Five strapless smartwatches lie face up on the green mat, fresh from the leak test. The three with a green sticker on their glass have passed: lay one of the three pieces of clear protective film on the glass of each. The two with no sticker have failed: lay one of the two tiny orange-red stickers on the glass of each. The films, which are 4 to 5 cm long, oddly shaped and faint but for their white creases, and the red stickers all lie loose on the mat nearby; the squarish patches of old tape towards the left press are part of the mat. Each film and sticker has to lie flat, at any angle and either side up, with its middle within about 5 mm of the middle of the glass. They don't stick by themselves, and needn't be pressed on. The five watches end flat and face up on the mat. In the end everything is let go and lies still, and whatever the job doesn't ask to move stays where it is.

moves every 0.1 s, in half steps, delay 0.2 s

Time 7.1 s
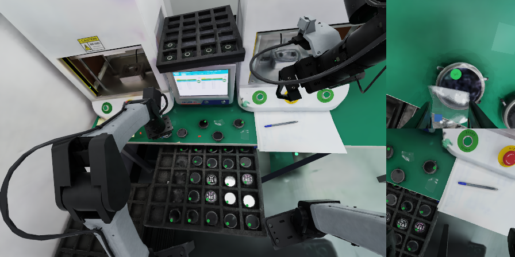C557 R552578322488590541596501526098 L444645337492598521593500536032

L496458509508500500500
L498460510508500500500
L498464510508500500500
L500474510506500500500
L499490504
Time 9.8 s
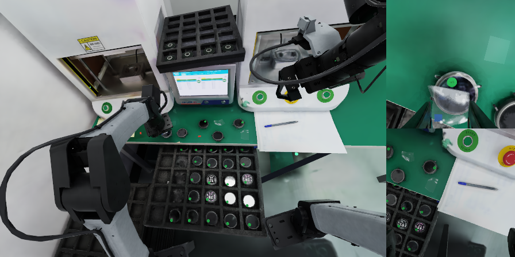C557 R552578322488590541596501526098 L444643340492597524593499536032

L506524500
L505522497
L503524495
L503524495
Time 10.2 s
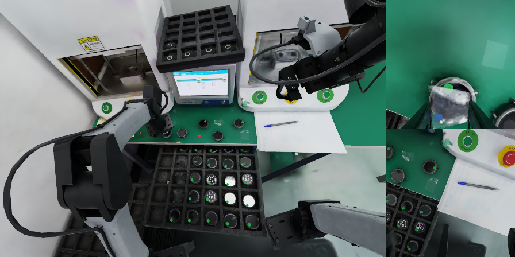C557 R552578322488590541596501526098 L444644341492596526593498536032

L504524493
L504522493
L504514493
L500506498
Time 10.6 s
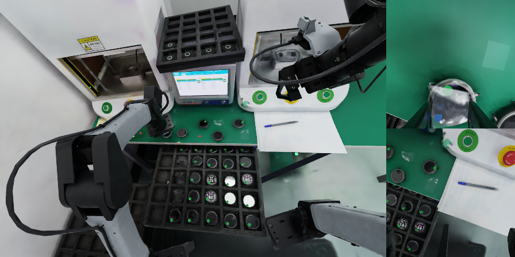C557 R552578322488590541596501526098 L445646341492597525593499536032

hold
hold
hold
hold
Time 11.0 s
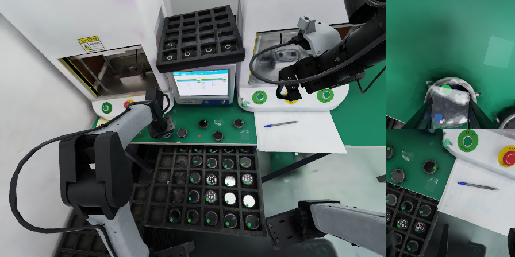C557 R552578322488590541596501526098 L445647341492597524593499537032

L498498500500500502515
L498498500500500502515
L498498500500500502510
hold
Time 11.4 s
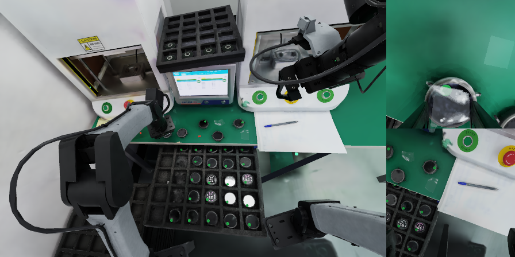C557 R552578322488590541596501526098 L445647341492597524593499537041

hold
hold
L500488500
L502476500
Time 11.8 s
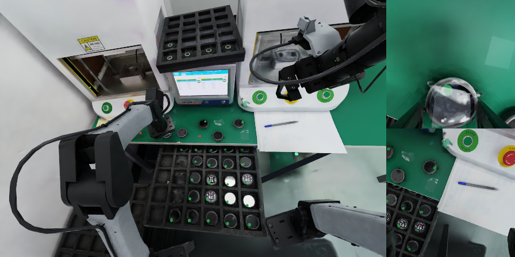C557 R552578322488590541596501526098 L445647341491597524593499537046

L502462500
L501448504
L474442512504500499495
L447440516504502499495
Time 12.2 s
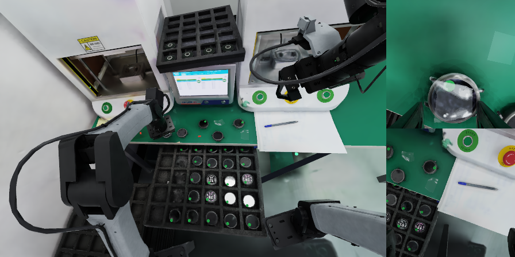C557 R552578322488590541596501526098 L445646340491597522593500537046

L397448524506502500488
L355460528506504500491
L352484523504506499489
L374508518500510498494
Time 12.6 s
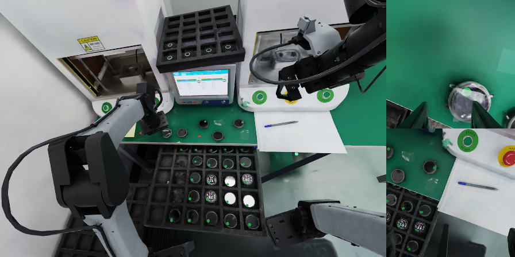C557 R552578322488590541596501526098 L432639343490596524592500539033

L426522508497514497500
L463520509497514495500
L487508509501514494500
L491500512503510495500
